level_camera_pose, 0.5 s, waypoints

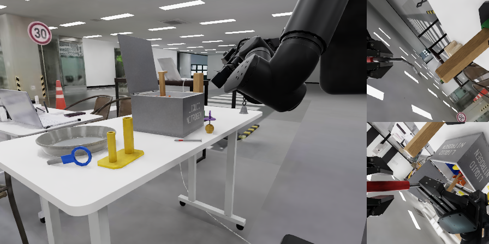R 233 -85 1047, -98 11 -14, 2 -74 -67, 36. L 190 -38 990, -8 3 100, -74 -67 -4, 8. Camera 240, 0 23 97, 100 0 0
R558479512402511486502426433036 L548490497492503600426433496008

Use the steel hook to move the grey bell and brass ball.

R558479512402511486502426433004 L548490497492503600426433496000
